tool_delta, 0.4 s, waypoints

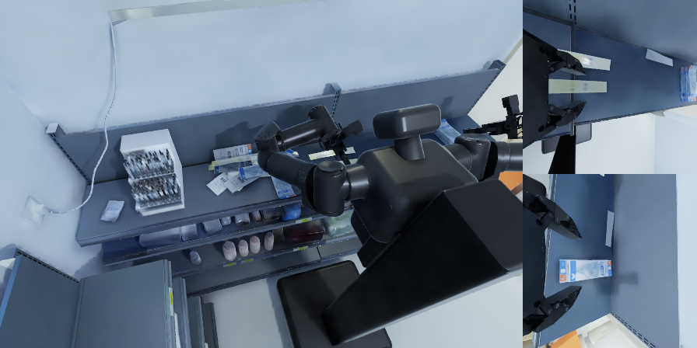R 998 884 937, -20 73 65, 96 1 28, 103. L 411 994 842, 49 86 11, 23 -1 -97, 66. Camera 1027, 0 80 60, 100 0 0

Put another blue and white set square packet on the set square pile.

R500500500 L504497411501500500537
